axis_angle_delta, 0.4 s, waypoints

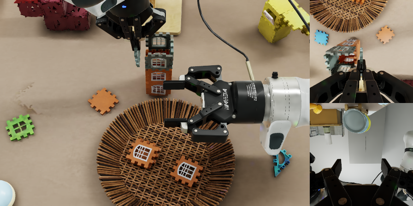R 391 -2 186, -5 100 0, -100 -5 0, 72. L 546 60 153, 0 -9 -100, -1 100 -9, 6. Camera -7 2 867, 50 2 -86, 4 -100 0

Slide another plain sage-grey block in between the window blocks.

right rotation: -0.79 0.23 -0.56 0.1; gripper: 7.2
left position: 0.1 -0.4 -0.4; rotation: -0.14 -0.39 0.91 1.0; gripper: 0.0
